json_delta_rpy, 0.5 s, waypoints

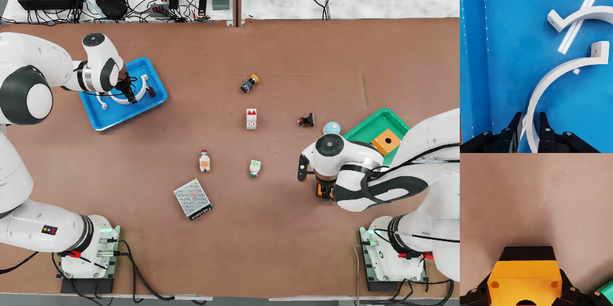R 172 -322 41, -4 -24 -97, 99 -16 0, 73. L 559 449 26, 0 0 -100, 88 48 0, 24. Camera -76 2 1064, 35 3 -94, 1 -100 -3

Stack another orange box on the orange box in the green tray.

{"right": {"position": {"x": 8.1, "y": -9.0, "z": 40.0}, "rotation": {"roll": -0.1, "pitch": -0.1, "yaw": 0.1}, "grip": 0.37}, "left": {"position": {"x": -5.5, "y": -26.6, "z": 55.8}, "rotation": {"roll": 0.2, "pitch": 0.2, "yaw": -6.1}, "grip": 0.36}}
